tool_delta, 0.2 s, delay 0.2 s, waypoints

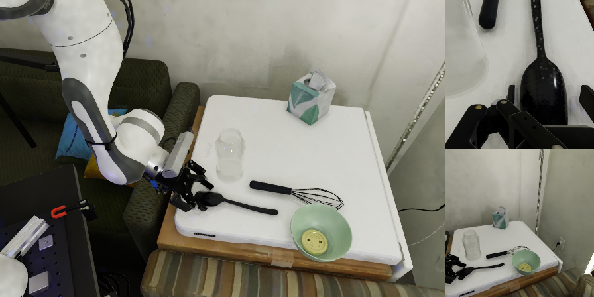R -42 721 456, 75 64 -18, -24 0 -97, 74. Camera 739, 0 74 67, 100 0 0

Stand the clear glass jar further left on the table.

R502500499499500500501
